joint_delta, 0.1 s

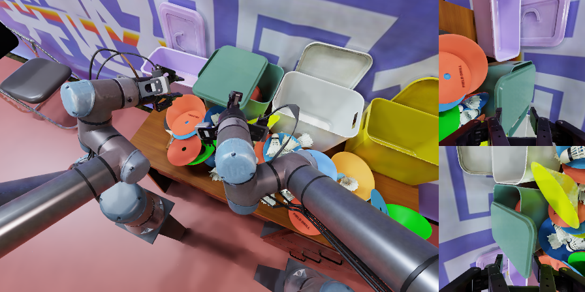R joints 135 -89 126 -186 -109 -67, 380 140 302, 80 35 -49, -52 -1 -85, 48. L joints 74 -133 152 -169 -93 82, 380 321 302, 81 -30 -50, 53 0 85, 48. Camera -13 8 804, 43 18 -88, 41 -91 1

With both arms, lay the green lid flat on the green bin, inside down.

R505480500520496504499 L504474489537497502499
